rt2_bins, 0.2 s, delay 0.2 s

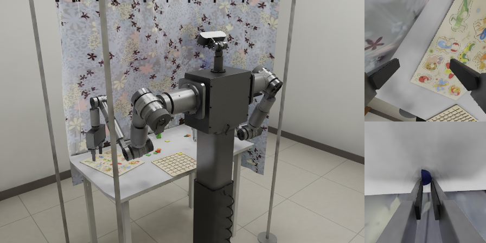R 387 -490 17, -1 -39 -92, 100 -4 0, 11. L 467 428 100, 3 2 -100, 65 -76 0, 80. Camera -1029 1088 868, 72 -61 -34, -64 -76 0

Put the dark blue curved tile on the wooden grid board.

0 126 130 145 129 128 127 242 128 128 128 128 128 128 0
